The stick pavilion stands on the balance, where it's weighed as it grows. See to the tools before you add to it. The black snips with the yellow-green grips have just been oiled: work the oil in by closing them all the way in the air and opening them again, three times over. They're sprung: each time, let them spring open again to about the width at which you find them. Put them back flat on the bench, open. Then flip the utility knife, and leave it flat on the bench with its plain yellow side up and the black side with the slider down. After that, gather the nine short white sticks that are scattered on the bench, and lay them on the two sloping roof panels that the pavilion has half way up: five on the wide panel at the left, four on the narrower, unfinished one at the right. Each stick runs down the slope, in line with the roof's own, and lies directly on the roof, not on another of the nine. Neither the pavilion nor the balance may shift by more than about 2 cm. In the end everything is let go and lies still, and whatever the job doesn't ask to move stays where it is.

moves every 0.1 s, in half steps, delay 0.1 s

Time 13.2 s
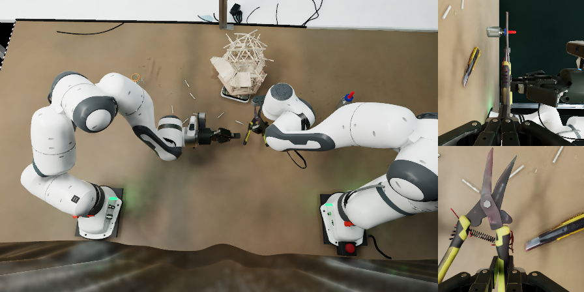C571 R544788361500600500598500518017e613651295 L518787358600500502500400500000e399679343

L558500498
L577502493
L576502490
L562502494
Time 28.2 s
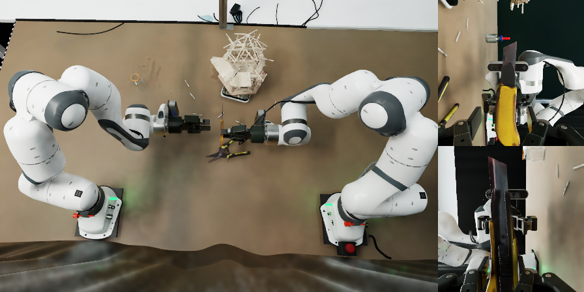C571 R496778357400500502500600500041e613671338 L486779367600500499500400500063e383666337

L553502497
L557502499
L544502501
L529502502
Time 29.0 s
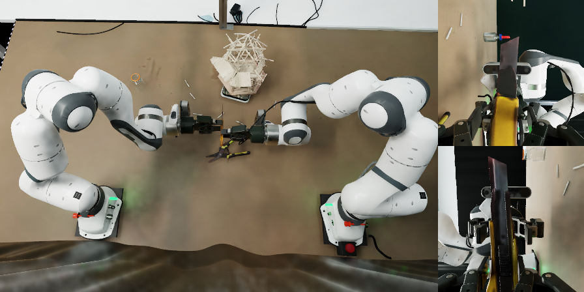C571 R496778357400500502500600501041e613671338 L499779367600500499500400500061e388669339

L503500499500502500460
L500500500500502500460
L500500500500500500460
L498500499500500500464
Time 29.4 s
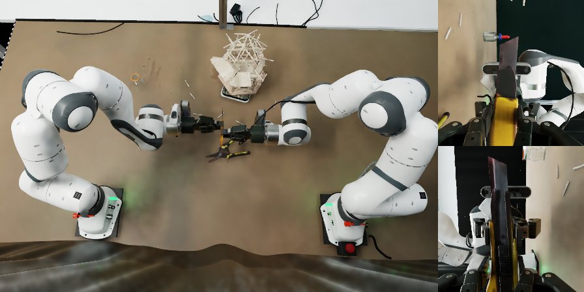C571 R496778357400500502500600501041e613671338 L500779367600500498500400500036e388669339

L498500499500500500464
L498500499500500500464
hold
R500500500500500500522
R500500500500500500522
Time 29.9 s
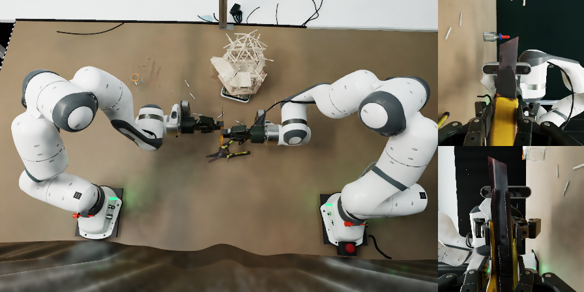C571 R496778357400500502500600500041e613672338 L500779367600500498500400500036e388669339

R500500500500500500522
R500500500500500500515
R518498501500500500506 L491498499498504503490
R536496503 L478502501495506511490
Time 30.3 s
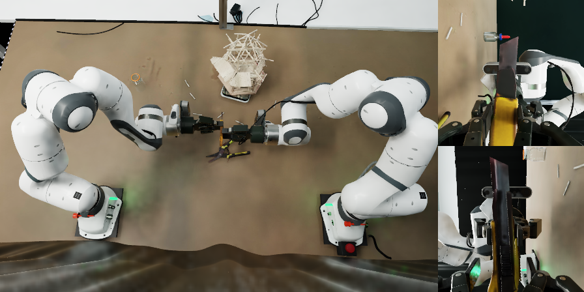C571 R496778357400500502500600500063e614671337 L499779366600501498501400500036e388668338

R569494509500500493500 L465506500491514527490
R587494515498502487500 L463506499487520537490
R598496527496506467500 L465510495488528547490
R599504534497508451500 L465520495489532552490
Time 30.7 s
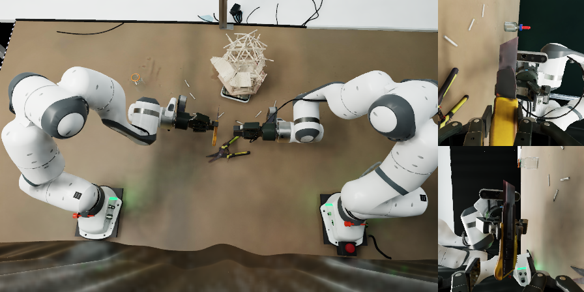C571 R511778361400508504508600500063e617664329 L492780366597521486522403506036e385663331

R587504541498508442500 L467528496495536558490
R573504542494508445500 L471526498500538558490
R567516543491510445460 L474530496506538555490
R565516547493510446460 L476534497512540554490
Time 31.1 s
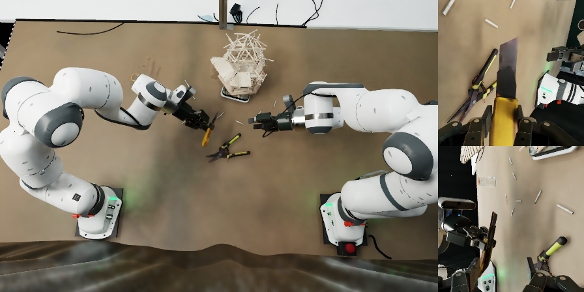C571 R529780370412546510546589495061e616652304 L486786364574556463559419496036e386660325

R560516548491510445461 L479538499523540551490
R555518548490510447471 L483538501528540550490
R551518547490510452480 L486536501534536544490
R549520546489510453490 L483540501539534540490
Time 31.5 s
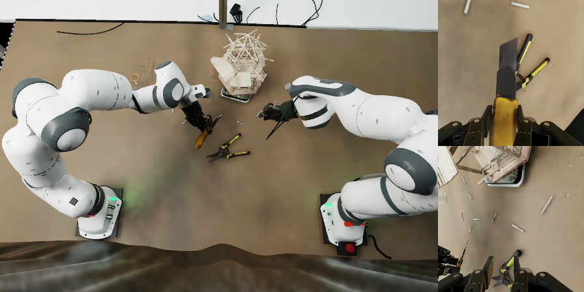C571 R541783379434574513573568488030e615651297 L482792363541581458577444468036e390661324

R544522543488508458500 L485542505547532534490
R539520543489506460500 L486544503550532530490
R538520542491506464500 L489550503548526525490
R526514527494506475500 L492532505527512514490
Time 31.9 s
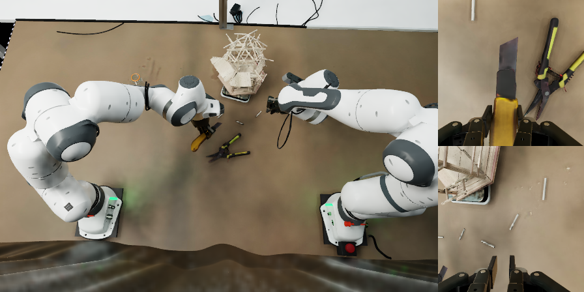C571 R551787388461592509589540478020e615652303 L479801363507598484573484434035e397662319

R523516528493506477500 L494540506527512509490
R533524541491506469500 L492552509519510507490
R547536561488508458500 L498572496511502505490
R546558578489508460500 L503558499
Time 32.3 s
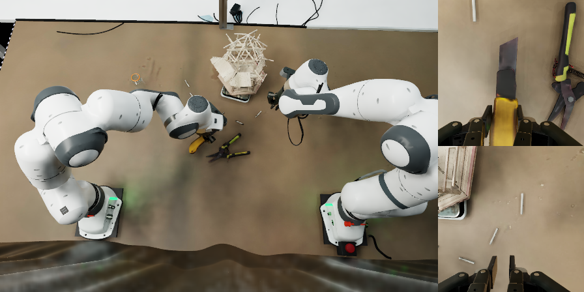C571 R557792395481598505594519473020e616655312 L477811362499600500568500427035e403664318

R542570584490506466500 L501532514
R518574563494504482500 L505512503
R503568542499502495500 L504512498
R491544515 L502510501501500498522
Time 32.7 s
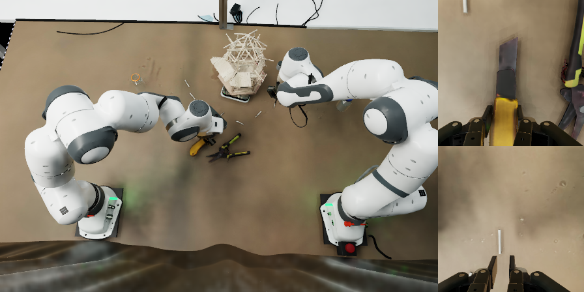C571 R564806409500600499595500469020e615665330 L477817363499600500569500427035e407667320

R492528509 L502504504501502498522
R496508507 L501500503500502500522
R498502503 L500500500500500500515
L500486500500500500506
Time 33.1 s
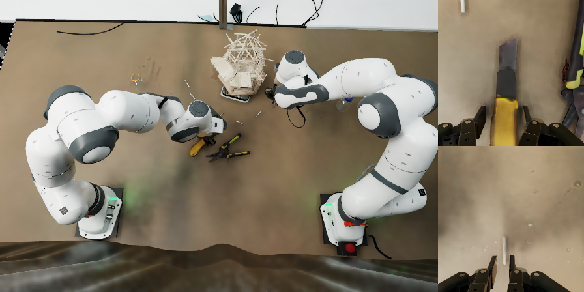C571 R563811410499600499595500469020e613669335 L477818363500600500568500427054e407667320

L502470501
L498444499
L498430499
L498442496
